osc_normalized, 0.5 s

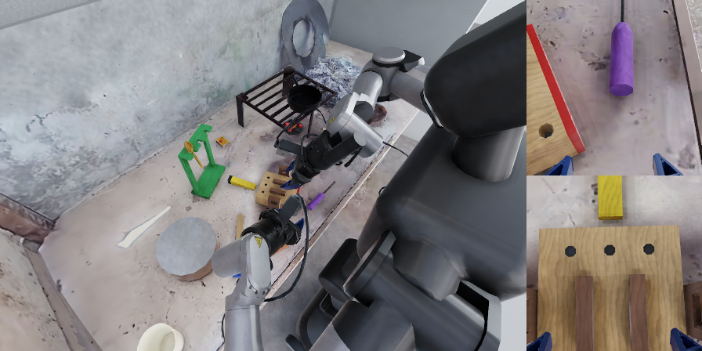R 338 11 116, 45 21 -87, 41 -91 -1, 64. L 243 85 80, 1 -81 -59, -100 0 -1, 43. Camera 106 382 750, 38 -43 -82, -74 -67 0

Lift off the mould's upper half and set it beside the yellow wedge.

[0.000, 0.000, 0.000, 0.000, 0.000, 0.000, -0.26, -0.011, -0.047, 0.006, 0.007, 0.011, -0.041, 0.13]
